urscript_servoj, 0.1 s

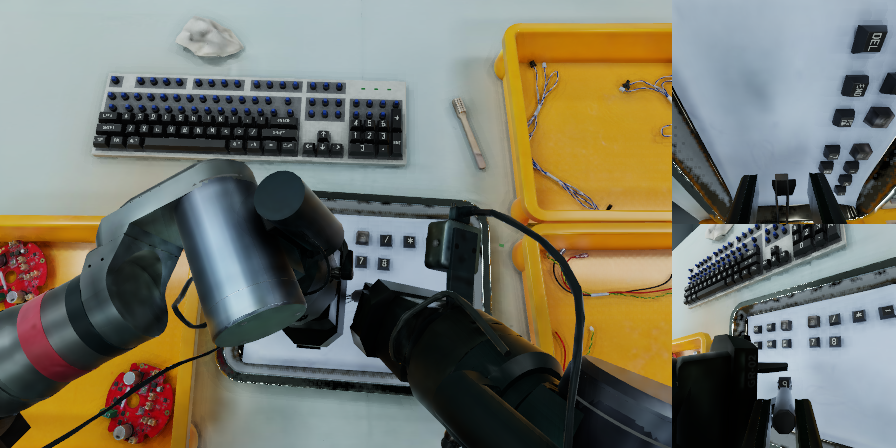R joints -14 -40 56 -142 10 69 -5, 198 -39 137, 49 40 -77, -7 -87 -50, 14. L joints -36 28 -47 -115 34 87 -60, 206 11 64, -3 -28 -96, 100 -9 0, 33. Camera 139 4 604, 29 1 -96, 0 -100 -1
servoj([-0.2441, -0.7025, 0.9812, -2.4752, 0.1676, 1.1963, -0.0879]) # right
rq_move(177) # right
servoj([-0.6309, 0.4839, -0.8178, -2.0029, 0.5916, 1.5250, -1.0510]) # left
rq_move(67) # left

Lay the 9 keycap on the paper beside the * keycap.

rq_move(255) # right
servoj([-0.6309, 0.4835, -0.8178, -2.0020, 0.5916, 1.5250, -1.0509]) # left
rq_move(89) # left
